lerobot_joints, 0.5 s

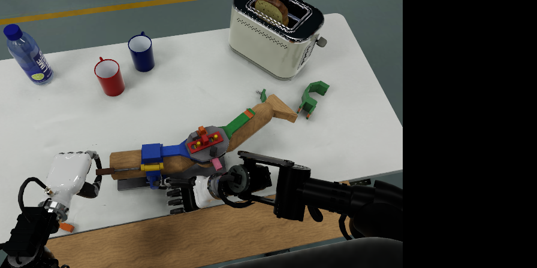R joints 54 -4 14 70 27 -26 -26, 387 94 78, 57 82 5, 8 0 -100, 19, tips -58 127 175, -65 171 193, -64 126 142, -82 132 131, -102 138 120. L joints -4 31 -71 -109 127 -18 17, 425 213 121, 23 -50 -83, 95 -8 31, 13, tips 20 128 183, 22 179 192, 28 136 142, 50 141 136, 71 145 129. Camera 98 30 867, 46 -8 -89, -17 -99 0
{"right_j1.pos": 54.4, "right_j2.pos": -4.2, "right_j3.pos": 13.9, "right_j4.pos": 70.1, "right_j5.pos": 26.6, "right_j6.pos": -26.4, "right_j7.pos": -26.2, "right_grip.pos": 21, "right_thumb_x.pos": -58.4, "right_thumb_y.pos": 126.7, "right_thumb_z.pos": 174.7, "right_index_x.pos": -65.4, "right_index_y.pos": 170.8, "right_index_z.pos": 193.5, "right_middle_x.pos": -63.5, "right_middle_y.pos": 126.5, "right_middle_z.pos": 142.2, "right_ring_x.pos": -82.5, "right_ring_y.pos": 131.8, "right_ring_z.pos": 130.6, "right_little_x.pos": -101.6, "right_little_y.pos": 137.5, "right_little_z.pos": 119.9, "left_j1.pos": -3.6, "left_j2.pos": 30.7, "left_j3.pos": -71.4, "left_j4.pos": -109.0, "left_j5.pos": 126.6, "left_j6.pos": -18.4, "left_j7.pos": 16.8, "left_grip.pos": 14, "left_thumb_x.pos": 19.8, "left_thumb_y.pos": 128.1, "left_thumb_z.pos": 182.7, "left_index_x.pos": 21.6, "left_index_y.pos": 179.0, "left_index_z.pos": 192.4, "left_middle_x.pos": 28.3, "left_middle_y.pos": 135.8, "left_middle_z.pos": 142.5, "left_ring_x.pos": 49.7, "left_ring_y.pos": 140.7, "left_ring_z.pos": 135.6, "left_little_x.pos": 70.7, "left_little_y.pos": 144.9, "left_little_z.pos": 128.9}

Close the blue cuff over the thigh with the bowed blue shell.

{"right_j1.pos": 54.4, "right_j2.pos": -4.2, "right_j3.pos": 13.9, "right_j4.pos": 70.1, "right_j5.pos": 26.6, "right_j6.pos": -26.4, "right_j7.pos": -26.2, "right_grip.pos": 0, "right_thumb_x.pos": -58.4, "right_thumb_y.pos": 126.6, "right_thumb_z.pos": 174.7, "right_index_x.pos": -65.4, "right_index_y.pos": 170.6, "right_index_z.pos": 193.5, "right_middle_x.pos": -63.5, "right_middle_y.pos": 126.5, "right_middle_z.pos": 142.2, "right_ring_x.pos": -82.5, "right_ring_y.pos": 131.8, "right_ring_z.pos": 130.6, "right_little_x.pos": -101.6, "right_little_y.pos": 137.5, "right_little_z.pos": 119.9, "left_j1.pos": -4.2, "left_j2.pos": 29.7, "left_j3.pos": -70.2, "left_j4.pos": -109.3, "left_j5.pos": 127.4, "left_j6.pos": -18.5, "left_j7.pos": 18.0, "left_grip.pos": 0, "left_thumb_x.pos": 19.8, "left_thumb_y.pos": 127.9, "left_thumb_z.pos": 182.7, "left_index_x.pos": 21.6, "left_index_y.pos": 178.6, "left_index_z.pos": 192.3, "left_middle_x.pos": 28.2, "left_middle_y.pos": 135.8, "left_middle_z.pos": 142.3, "left_ring_x.pos": 49.6, "left_ring_y.pos": 140.7, "left_ring_z.pos": 135.5, "left_little_x.pos": 70.7, "left_little_y.pos": 144.9, "left_little_z.pos": 128.9}
